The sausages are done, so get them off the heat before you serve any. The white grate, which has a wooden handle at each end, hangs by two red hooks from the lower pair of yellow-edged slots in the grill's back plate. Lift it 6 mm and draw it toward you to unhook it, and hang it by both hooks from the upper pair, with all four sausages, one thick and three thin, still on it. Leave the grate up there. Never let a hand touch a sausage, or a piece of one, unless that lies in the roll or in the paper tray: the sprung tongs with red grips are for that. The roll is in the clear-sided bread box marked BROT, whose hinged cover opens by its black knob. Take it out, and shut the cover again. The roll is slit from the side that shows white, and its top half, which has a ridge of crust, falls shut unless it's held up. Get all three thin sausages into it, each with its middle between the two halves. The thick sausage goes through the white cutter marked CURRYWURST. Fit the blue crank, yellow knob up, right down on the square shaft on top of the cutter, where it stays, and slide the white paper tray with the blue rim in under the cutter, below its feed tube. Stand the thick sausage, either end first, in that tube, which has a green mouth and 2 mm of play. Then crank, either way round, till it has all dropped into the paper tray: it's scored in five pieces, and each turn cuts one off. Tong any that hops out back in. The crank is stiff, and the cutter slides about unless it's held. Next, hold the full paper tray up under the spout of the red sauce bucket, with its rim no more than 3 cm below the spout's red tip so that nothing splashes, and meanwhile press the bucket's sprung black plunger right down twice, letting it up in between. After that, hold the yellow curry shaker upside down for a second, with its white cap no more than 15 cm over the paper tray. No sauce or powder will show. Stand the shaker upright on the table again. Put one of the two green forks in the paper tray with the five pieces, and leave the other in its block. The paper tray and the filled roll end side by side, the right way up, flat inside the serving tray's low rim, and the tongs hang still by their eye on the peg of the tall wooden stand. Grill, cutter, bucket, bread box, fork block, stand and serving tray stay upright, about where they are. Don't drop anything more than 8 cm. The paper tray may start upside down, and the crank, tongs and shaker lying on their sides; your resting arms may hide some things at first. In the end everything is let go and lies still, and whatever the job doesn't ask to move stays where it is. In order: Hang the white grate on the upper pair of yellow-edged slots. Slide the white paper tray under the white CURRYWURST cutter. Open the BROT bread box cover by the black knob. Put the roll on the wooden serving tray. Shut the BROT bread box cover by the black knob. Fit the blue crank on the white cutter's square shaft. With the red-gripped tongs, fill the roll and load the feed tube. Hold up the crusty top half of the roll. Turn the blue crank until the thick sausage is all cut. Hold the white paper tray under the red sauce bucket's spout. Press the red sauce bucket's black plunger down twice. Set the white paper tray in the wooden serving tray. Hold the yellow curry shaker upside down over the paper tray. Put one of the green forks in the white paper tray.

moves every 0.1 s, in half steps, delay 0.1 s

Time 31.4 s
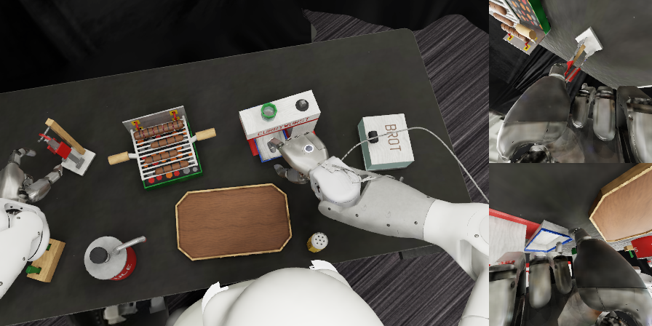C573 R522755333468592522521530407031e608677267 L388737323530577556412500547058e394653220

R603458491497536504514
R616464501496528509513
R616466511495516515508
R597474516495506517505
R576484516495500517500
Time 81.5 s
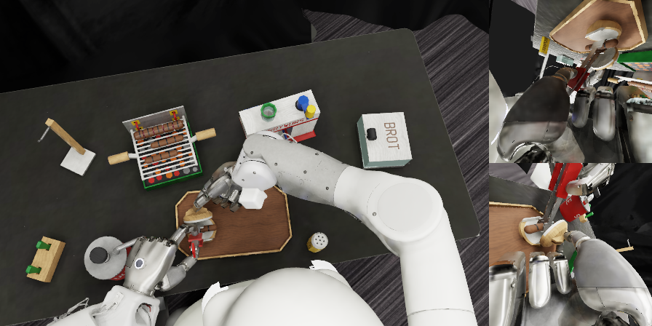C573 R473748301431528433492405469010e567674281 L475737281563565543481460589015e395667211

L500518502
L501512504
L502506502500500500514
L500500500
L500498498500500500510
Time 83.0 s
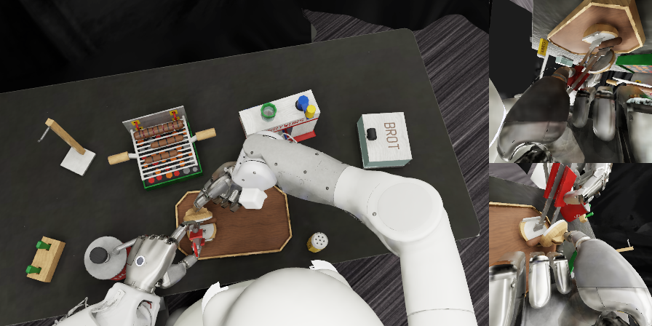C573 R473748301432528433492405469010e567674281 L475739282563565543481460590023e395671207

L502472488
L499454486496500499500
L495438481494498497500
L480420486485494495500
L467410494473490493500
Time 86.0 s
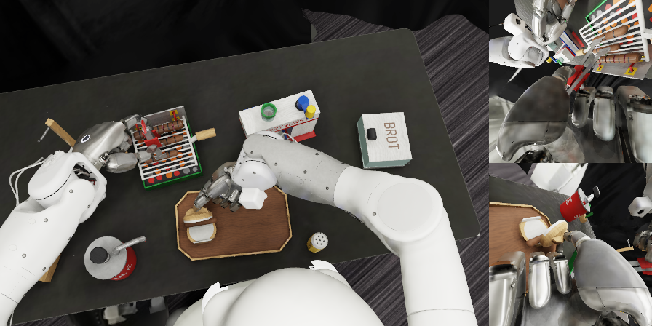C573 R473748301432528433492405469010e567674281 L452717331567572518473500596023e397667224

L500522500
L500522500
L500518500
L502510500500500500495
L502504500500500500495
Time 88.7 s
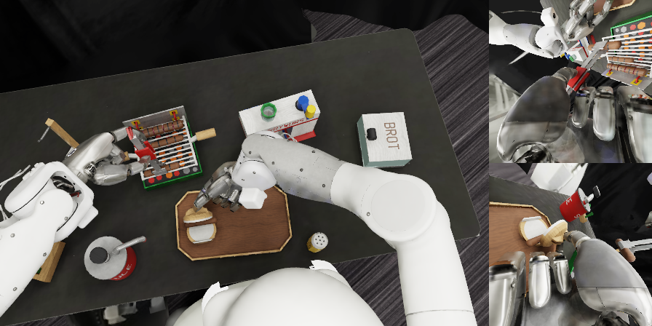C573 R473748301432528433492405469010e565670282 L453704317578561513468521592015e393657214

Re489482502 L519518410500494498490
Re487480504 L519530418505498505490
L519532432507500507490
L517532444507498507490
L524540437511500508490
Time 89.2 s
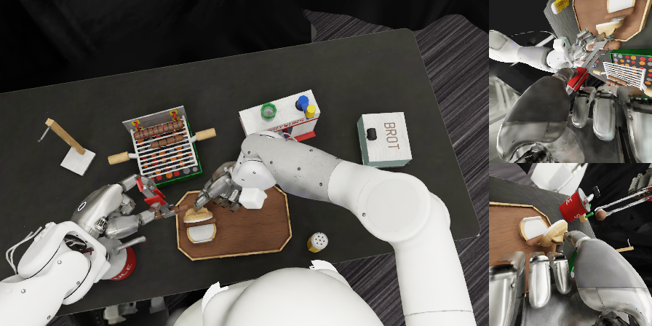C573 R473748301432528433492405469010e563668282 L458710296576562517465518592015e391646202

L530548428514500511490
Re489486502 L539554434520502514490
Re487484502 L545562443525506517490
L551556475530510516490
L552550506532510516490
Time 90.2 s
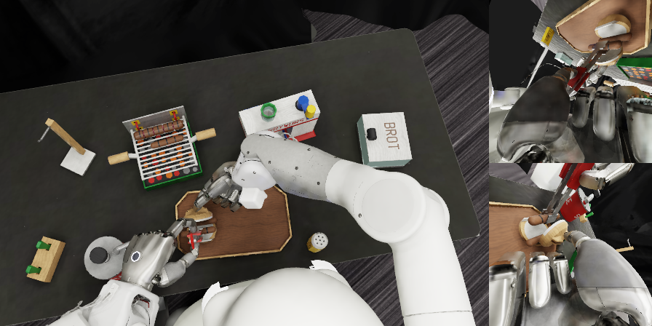C573 R473748301432528433492405469010e562666282 L475731281565568535473478594015e393664206

hold
L499510504
L499522508498502500490
L500524508
L501522506
L501518504
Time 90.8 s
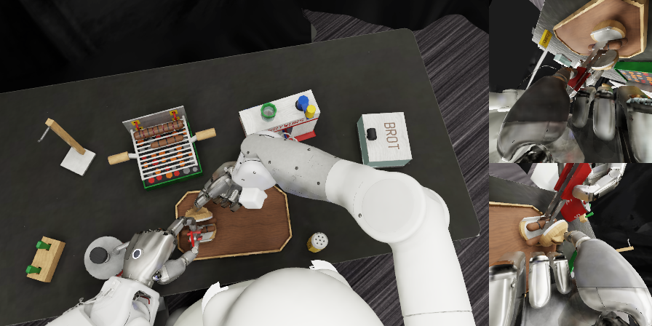C573 R473748301432528433492405469010e562666282 L475735283565568534474479594015e394666207

L501514504
L502506502500500500514
hold
L500498500500500500510
hold
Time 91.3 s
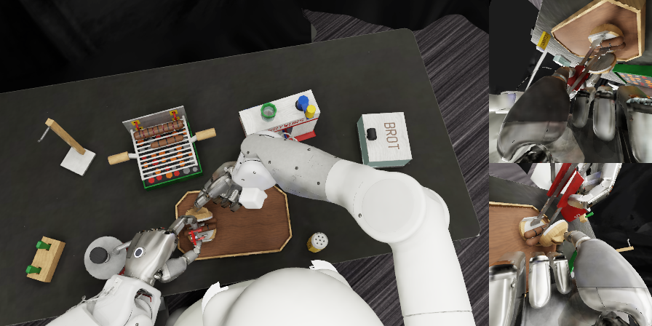C573 R473748301432528433492405469010e562666282 L475737284565568534474479594023e394668207

hold
hold
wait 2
L501484496
L501470492
L492458486
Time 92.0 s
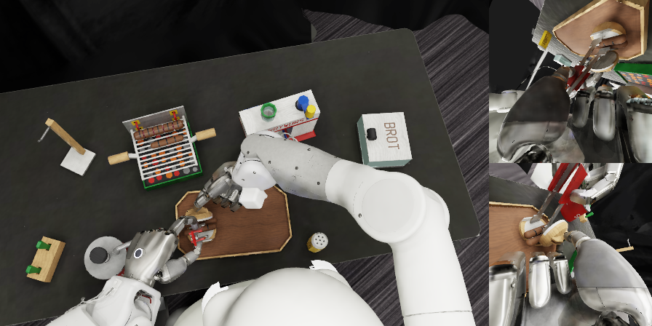C573 R473748301432528433492405469010e562666282 L476735283565568534474479594023e394666206

L484450479499500504500
L464464477500498510500
L447480478499496514500
L448472517497494507500
L451460556498492500500
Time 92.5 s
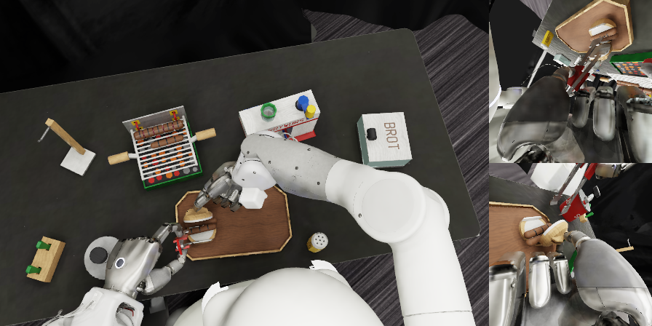C573 R473748301432528433492405469010e562666282 L467725279560572534473478594023e391653202

L460452582499490496500
L468448598498488491500
L477448603498490489500
L480452606498490489500
L483464611494494491500
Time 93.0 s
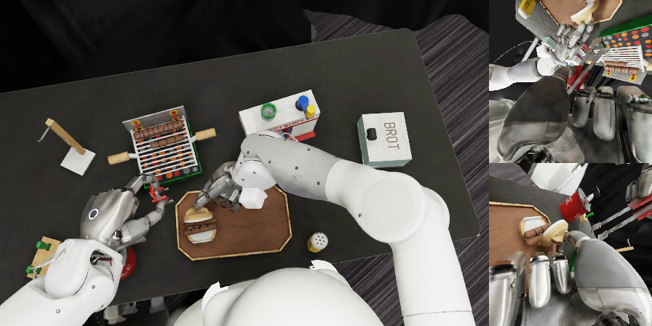C573 R473748301432528433492405469010e562666282 L457713303561569538463483591023e392652206

L485474615490498490500
L496496607485504491500
L504516600481510494500
L509522581482512497500
L513522563486512497500
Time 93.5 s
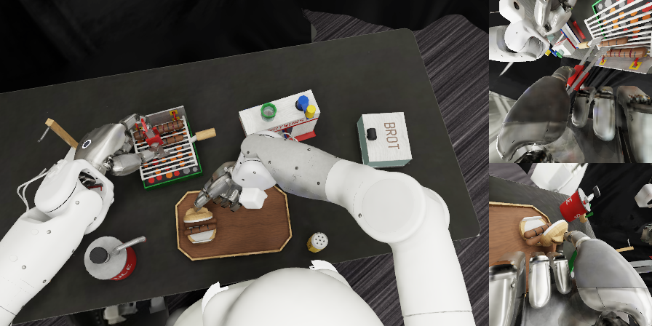C573 R473748301432528433492405469010e562666282 L454712332566570527464498593023e396665222

L509518540490508498500
L508510524494506499500
L502504511
hold
hold
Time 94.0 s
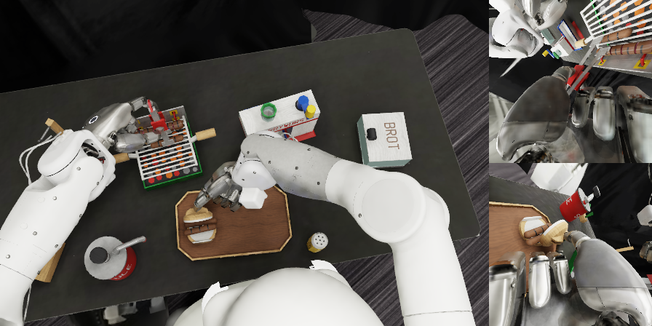C573 R473748301432528433492405469010e562666282 L455715340568571518469505595023e401670232

hold
L498510500504504503500
L496522501507508507500
L498526502503504505500
L500522500
L500520500
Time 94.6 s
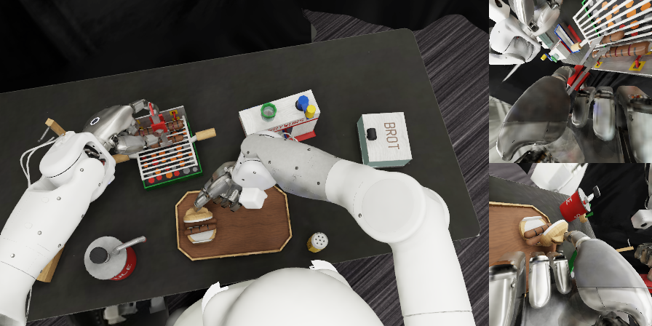C573 R473748301432528433492405469010e562666282 L455719340566573518472502596023e402671232

L500518500
L502510500500500500495
L502502500500500500495
L502500500500500500494
hold
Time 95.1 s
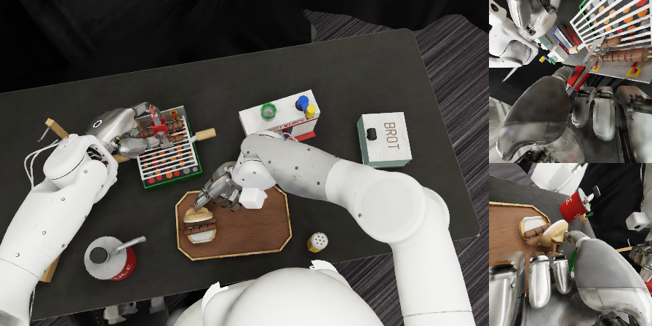C573 R473748301432528433492405469010e562666282 L455722340566573518472502596019e403672233

L502500500500500500495
hold
L502500500500500500488
L502500500500500500488
L502500500500500500488
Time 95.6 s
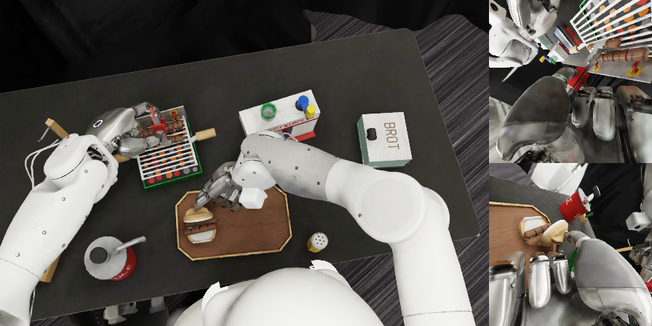C573 R473748301432528433492405469010e562666282 L455722340566573518472502596015e403672232

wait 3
L500484500
R500500498 L500470500
L497462481494506499490
L497462461489514496490
L494474434479524492490
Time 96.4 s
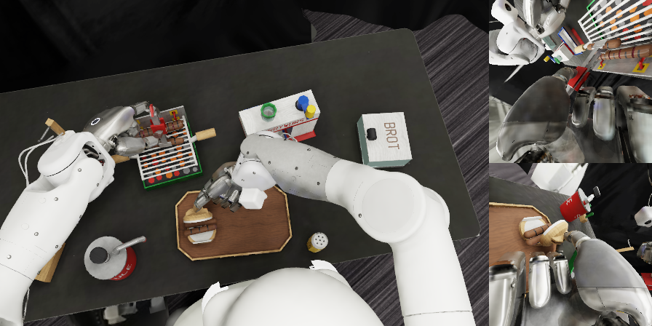C573 R473748301432528433491405469010e562666282 L456716337567573513476505597015e401669231

L495486409471532491490
L498490404473532491490
Re492490500 L503490405477528494490
Re492490500 L517494408483518495490
L527496409489510496490
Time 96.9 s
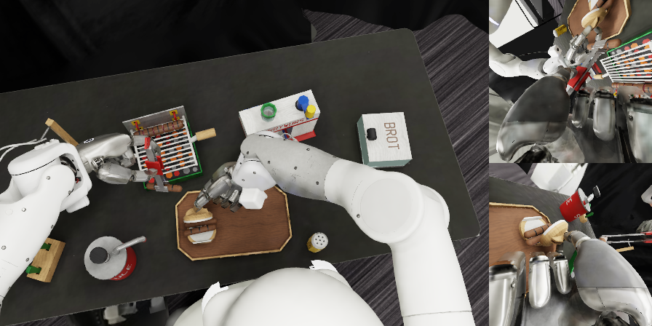C573 R473748301432528433491405469010e561665282 L457712313571567478503528596015e396661223

L528500426496500499490
L529502442502494500490
L535506445508490501490
L539510444514484503490
L544532441528476505490
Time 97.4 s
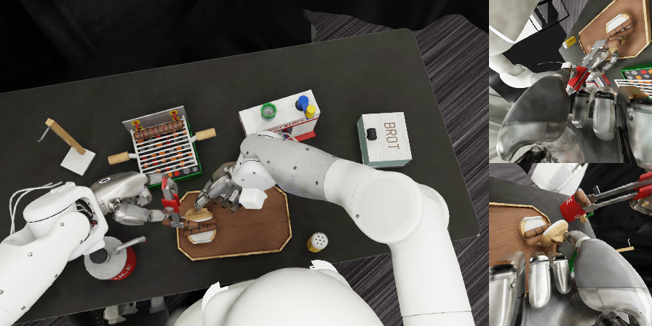C573 R473748301432528433491405469010e561665282 L466713294572566481501527596015e392655212

L544552441541470508490
L530562457543470508490
L519564477545472508490
L513546486531482506490
L510528492518490501490
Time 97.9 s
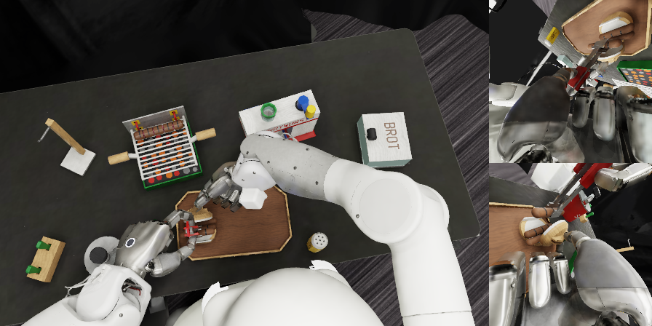C573 R473748301432528433491405469010e561665282 L475727283566571525475489596015e392658206

L504512499508494501490
hold
hold
hold
hold
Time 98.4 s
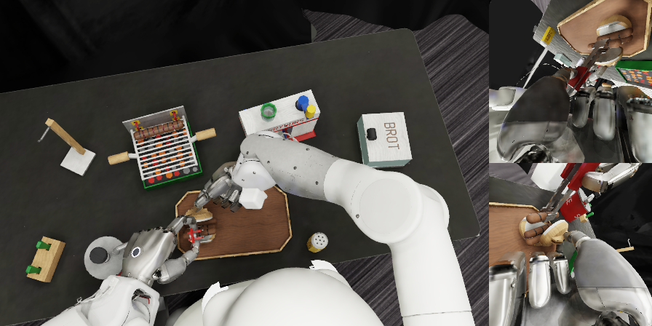C573 R473748301432528433491405469010e561665282 L476730282565570531472484595015e393662207

L496510501500504498490
L494522501499510496490
L496524501498506498490
L498522502
L500520502
L502516502
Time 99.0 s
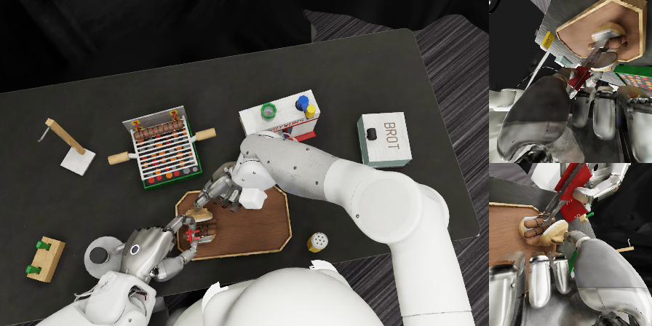C573 R473748301432528433491405469010e561665282 L474735283567569528475485596015e393664207

L502506500500502498514
hold
L498502498498500500510
hold
hold
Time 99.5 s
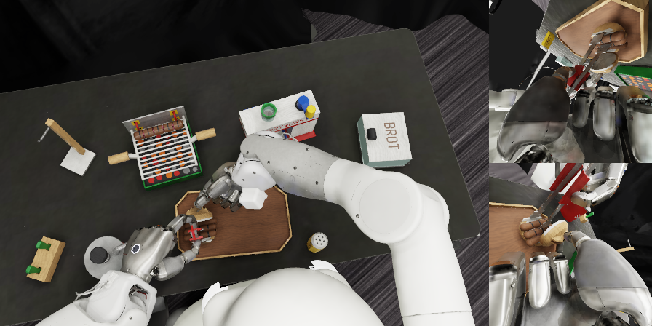C573 R473748301432528432491405469010e561665282 L475736283568568528476484596023e393665208

hold
hold
hold
L499486496
L499472494
L491452492
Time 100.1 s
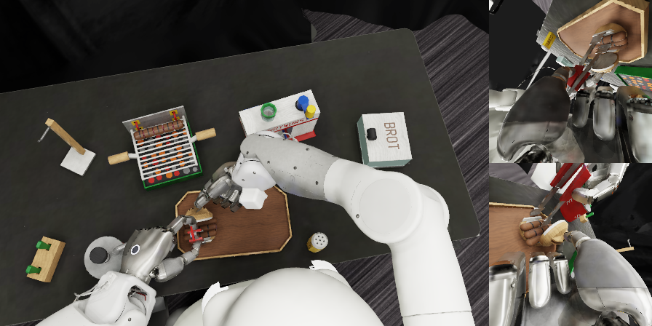C573 R473748301432528433491405469010e561665282 L475734282568568527476485596023e393662207

L484438487500496498500
L459442488497492495500
L439448491495492493500
L436454529498492498500
L439460568501490504500
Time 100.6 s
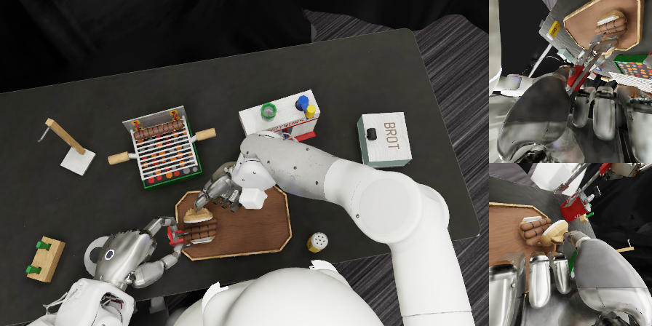C573 R473748301432528433491405469010e561664282 L465720281569567529471489595023e391648201

R501500494518500501493 L451468590503492507500
R503498486534500504493 L458476604504492509500
R505500487536500505493 L465480611502492511500
R502502488534500504493 L469482612502494511500
R503502486534500504493 L472484615501498506500
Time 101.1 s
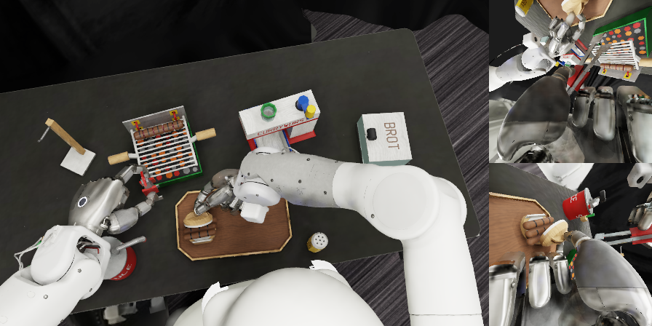C573 R473748299431541441494415448010e565658283 L452713308560572535465484592023e392652206

R503502482534500504493 L474488615497500504500
R505504485536500505493e522500500 L484494609491502496500
R505506485536500505493e520508500 L488500606486506489500
R505506485536502505493 L494502586484510487500
R503508484536500503493 L503504570484510487500e533516573
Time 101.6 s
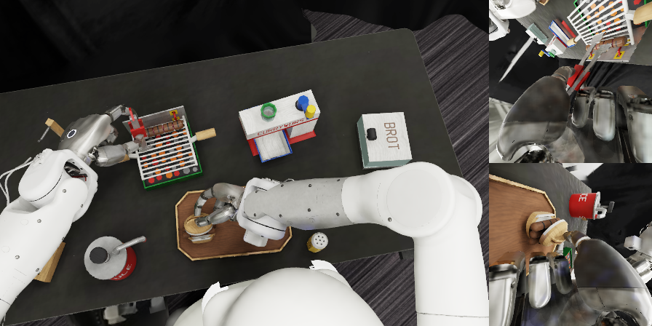C573 R474748294428555458498437422009e568656283 L445712337562573528466493594023e397664224

R503510486534500502493 L504502545490506490500e525504551
R503510486532500504493 L505498527495504495500
R503508486530500504493e500524498 L502502513
R502510488528500503493e500528498 L504498503
R503508494518502503514
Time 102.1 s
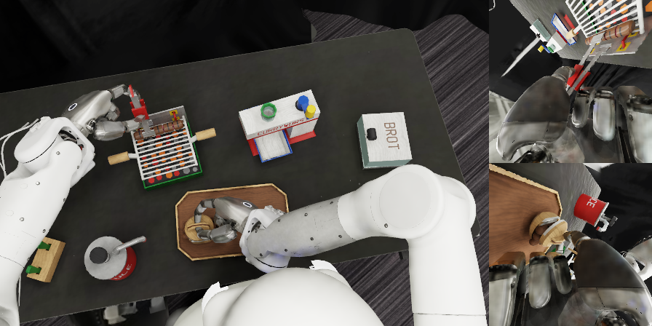C573 R474750290426563477500466406009e567659283 L446713346567571520470502595023e402667235

R504506499508502500500
R504504501502500498514
R500500500500500500507
hold
hold
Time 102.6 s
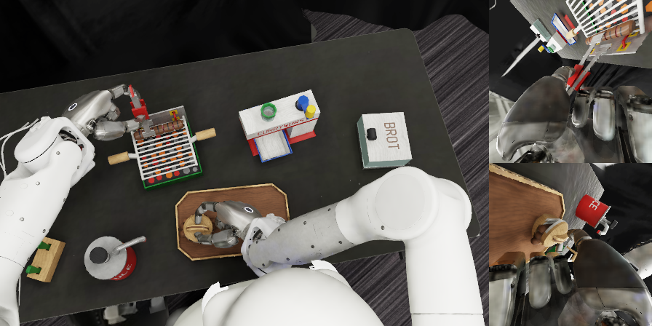C573 R474751290426564481500472404023e567660283 L446713346568571520470502595023e402667235

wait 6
R506486503
R513472505
R530456522503498496500
R546446535505496493500
R564448559509494485505e548426493
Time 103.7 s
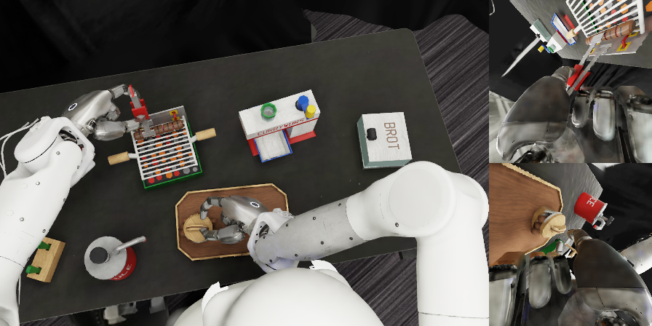C573 R479744292427566481500472404023e571653283 L446713346567571520470502595023e402667235

R575456575512492478505e545424486
R580458582513490476505
R579458580512490478500
R579458580514490478505
R579458580514490478500
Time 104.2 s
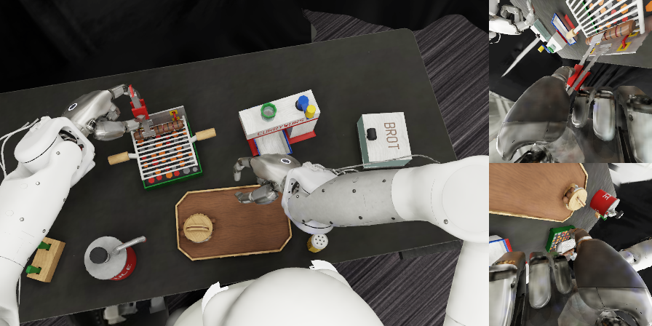C573 R500733312444581483504483402030e580633279 L446713346567571520470502595023e402667235

R577458577512490478505
R577458577512488478500
R579458578512488478505
R579460578513490476500
R572462572512492478500
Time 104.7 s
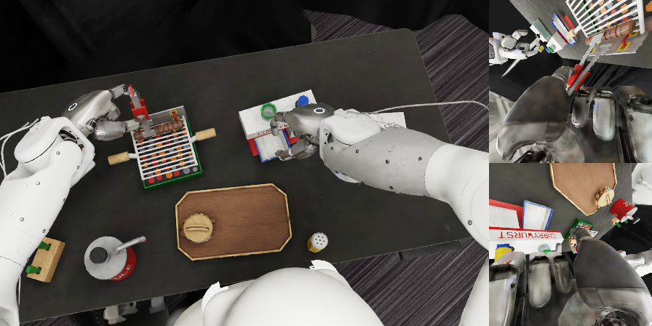C573 R522723334465593490512493401037e583622274 L446713346567571520470502595023e402667235

R567464567512490480500
R552474550509492485500
R534480535506494491500
R527484527503496493505
R524486525503496493505
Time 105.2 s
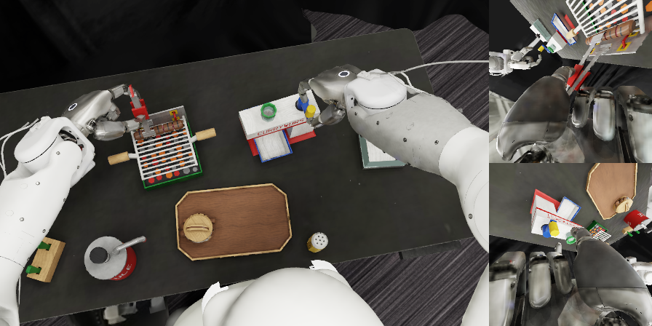C573 R537715348480598496517500402039e582620272 L446713346567571520470502595023e402667235

R512492512
hold
hold
hold
L494510499506502499500
L491520496514504499500
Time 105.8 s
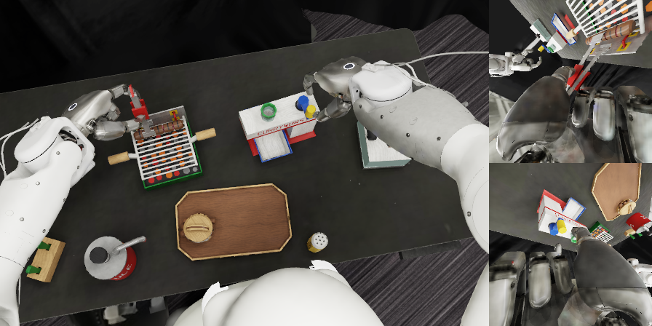C573 R539714351483598497519501402042e582619272 L446713346568571520471501596023e402667235

L493526497512502500500
L494526497506502499500
L500522498
L502520500
L502516500
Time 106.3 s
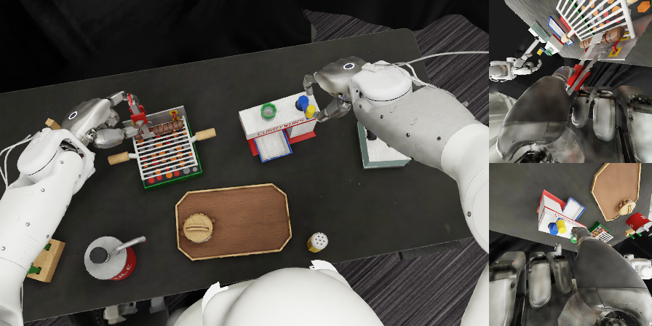C573 R539714351483598497519500402042e582619272 L444719345569569524472494596023e403670234

L500514498
L500508500
L502504500
L502502500502500500495
L502500500502500500495
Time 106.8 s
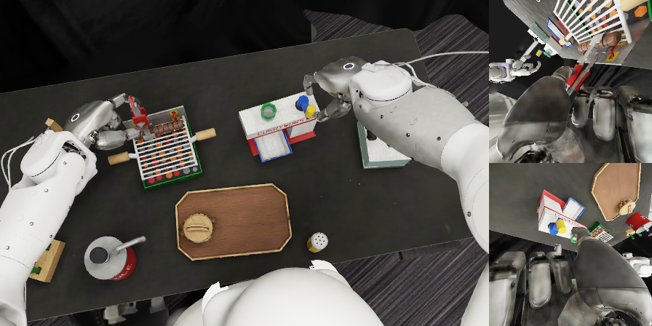C573 R539714351483598497519500402042e582619272 L444721345568569524472494596023e403671234

L502500498500500500495
L502500500
L502502500500500500494
L502502500500500500495
L502500500500500500486
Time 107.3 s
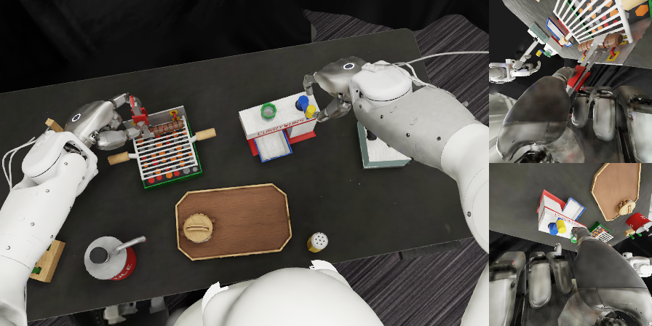C573 R539714351483598497519500402042e582619272 L445721345568569524472493596018e403671234

L502500500500500500486
L502500500500500500486
hold
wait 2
L500486498
L503472494
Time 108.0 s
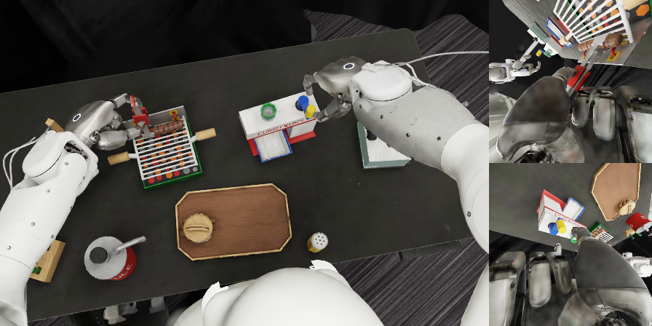C573 R539714351483598497519500402042e582619272 L445721345568569524472494596018e403670234

L501458494
L501450492
L516448491504506509490
L533450488511514518490
L555462488519524530490
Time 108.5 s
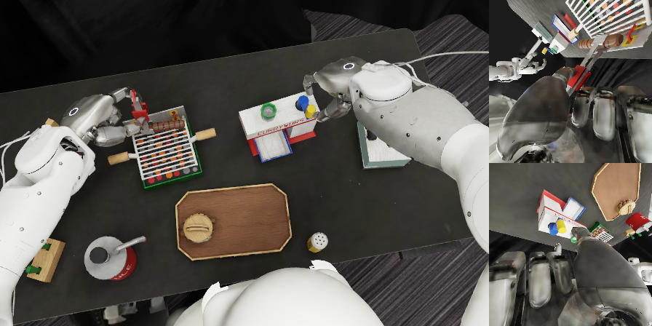C573 R539714351483598497519500402042e582619272 L448709343566571524476490597018e400666232

L574476487523532539490
L581482489524534545490
L581484491524532547490
L581488491523528549490
L583492491523524551490
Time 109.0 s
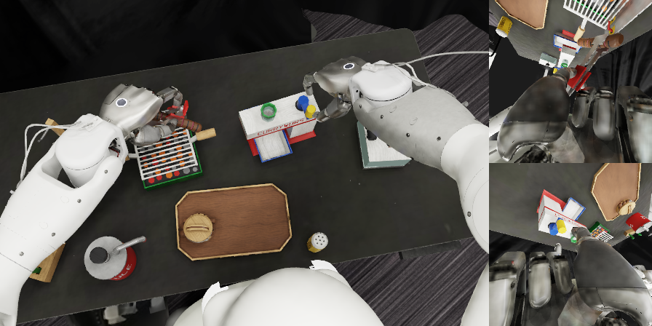C573 R539714351483598497519500402042e582619272 L469704340540588525514467593018e402662237

L570494495518518544490
L558496497515514537490
L562496495517516540490
L572496493520520544490e537476552
L581496493522526545490e545470555
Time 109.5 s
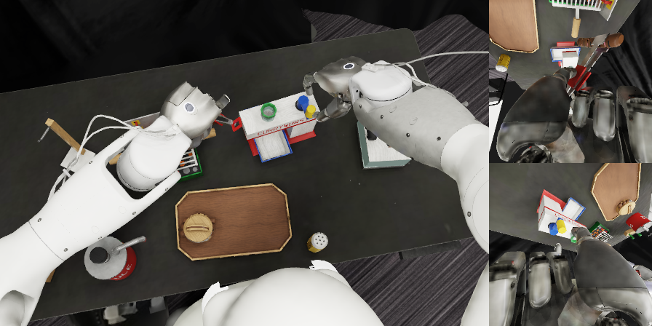C573 R539714351483598497519500402042e582619272 L487703338506593537545464582018e409659248

L587494492522532545490
L588494488521538541490
L586494486519542538490
L584492487518544534490e559434544
L584492487516544532490e566424541
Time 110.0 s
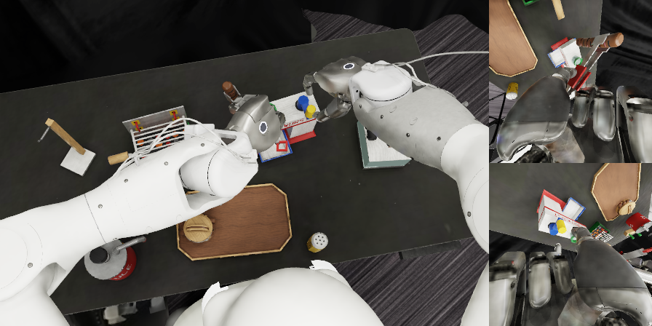C573 R539714351483598497519500402042e582619272 L510703335488581557581475553018e423651261

L569494492515536527490
L554504492512528521490
L527510495506514511490e534464513
L509514498e523464506
L502506502
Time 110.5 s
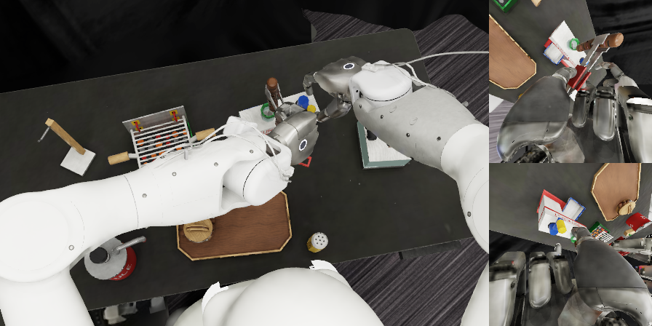C573 R539714351483598497519500402042e582619272 L523704332489573567595487529018e435638268

hold
hold
hold
hold
hold
